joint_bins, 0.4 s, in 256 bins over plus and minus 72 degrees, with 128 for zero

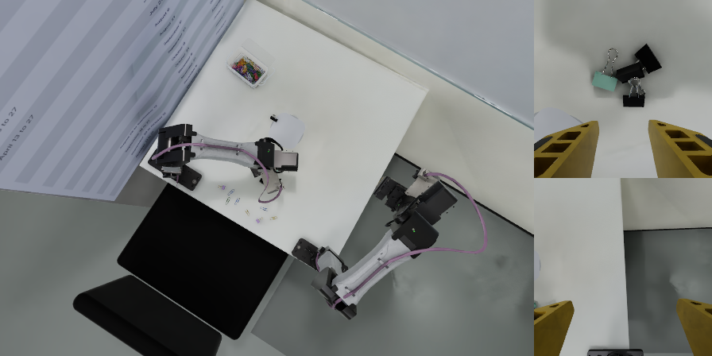R joints -13 77 98 -83 -7 -11, 277 -354 305, 47 1 -88, 0 -100 -1, 94. L joints -60 104 76 -61 -5 66, 180 30 71, 8 4 -100, -81 59 -5, 45. Camera 16 -75 1213, 11 7 -99, 53 -85 0

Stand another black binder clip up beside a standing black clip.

128 128 128 128 128 128 255 128 128 128 128 128 128 119
